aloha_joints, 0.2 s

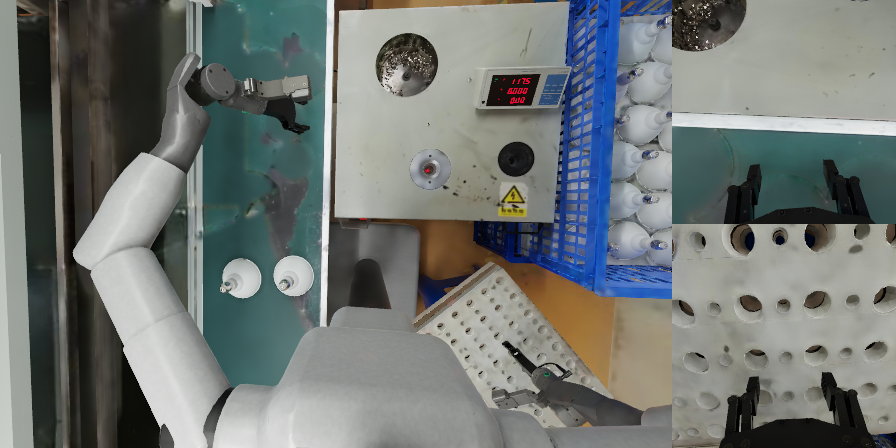R joints 11 82 -127 -95 -37 26 -13, -136 -459 -105, -1 2 -100, 73 68 0, 59. L joints -73 41 93 -58 -35 11 -61, 525 197 76, 7 -52 -85, -99 -14 0, 60. Camera 294 29 818, -6 10 -99, 5 -99 -10
[-1.268, 0.709, 1.615, -1.009, -0.608, 0.184, -1.063, 0.82, 0.190, 1.423, -2.215, -1.658, -0.648, 0.450, -0.230, 0.82]

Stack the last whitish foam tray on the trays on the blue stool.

[-1.268, 0.709, 1.615, -1.009, -0.608, 0.184, -1.063, 0.82, 0.223, 1.527, -2.215, -1.752, -0.710, 0.436, -0.194, 0.83]
